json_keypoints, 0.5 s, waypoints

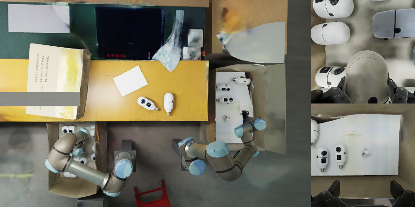R 307 -627 600, 0 1 -100, -100 1 0, 87. L 101 650 133, -2 -31 -95, 0 95 -31, 69. Camera 520 190 2660, -4 -8 -100, 0 -100 8
{"right": {"points": [307.6, -627.4, 719.9, 361.0, -627.0, 599.8, 253.7, -626.4, 600.0]}, "left": {"points": [104.2, 686.6, 247.1, 101.4, 692.2, 119.3, 101.3, 607.6, 146.5]}}

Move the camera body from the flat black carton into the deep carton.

{"right": {"points": [307.4, -627.5, 719.8, 361.0, -627.2, 599.7, 253.4, -626.6, 599.9]}, "left": {"points": [104.1, 686.8, 154.1, 101.2, 673.1, 32.5, 101.1, 627.1, 47.3]}}
